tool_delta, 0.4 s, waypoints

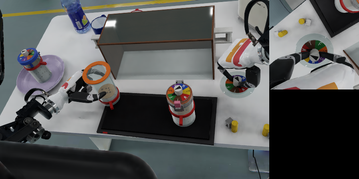R 117 587 427, 0 100 -1, -69 1 72, 19, tips -9 111 203, -9 155 207, -16 119 145, -37 124 145, -55 128 144. L -264 614 512, 97 25 -6, 5 1 100, 65, tips -17 102 185, -13 193 188, 1 134 131, 21 141 129, 39 150 128. Camera 715, -20 77 60, 97 25 0

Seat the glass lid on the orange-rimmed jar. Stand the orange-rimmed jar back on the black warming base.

R570575438499499464481t500500500i500499500m500500500 L474456587512500504454l500500500
